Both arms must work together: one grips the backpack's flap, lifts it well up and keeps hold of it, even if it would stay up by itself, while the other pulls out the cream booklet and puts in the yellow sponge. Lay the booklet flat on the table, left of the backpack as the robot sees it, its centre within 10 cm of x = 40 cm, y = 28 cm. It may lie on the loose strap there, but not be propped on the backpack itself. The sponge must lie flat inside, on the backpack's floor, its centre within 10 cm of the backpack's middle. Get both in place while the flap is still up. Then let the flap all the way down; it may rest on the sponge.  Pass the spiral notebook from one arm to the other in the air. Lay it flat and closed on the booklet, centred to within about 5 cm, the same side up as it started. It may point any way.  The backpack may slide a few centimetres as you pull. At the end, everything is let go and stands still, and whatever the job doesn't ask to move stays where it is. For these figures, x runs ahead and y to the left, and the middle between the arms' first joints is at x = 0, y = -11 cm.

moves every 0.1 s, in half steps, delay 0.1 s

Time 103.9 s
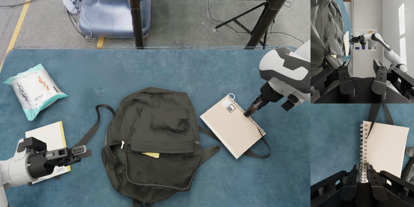C567 R588702327467591474429458444013e579576249 L445669284596500528500400500050e373570200

R405382457496516501490
R380378447496520501490
R367378441496520499490
R361388434497522499490
R357400431497522499490
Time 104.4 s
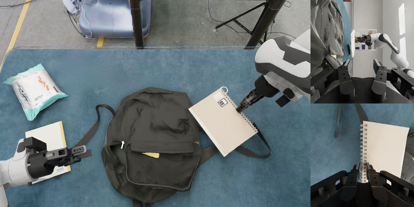C567 R572685324464591477425458449013e571564239 L445669284596500528500400500050e373570200

R355420430499524498490
R354438433499524498490
R352456433501524497490
R350466434501524497490
R350472434501524496490
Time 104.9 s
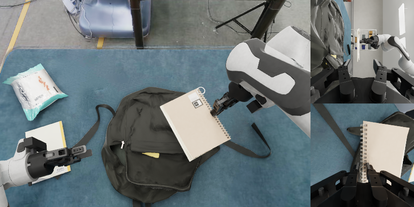C567 R545673316462590480420457458013e561554226 L445669284596500528500400500050e373570200

R352474435501524496490
R355472436501524497490
R356472438501524497490
R369472442501522497490
R382474446501520497490
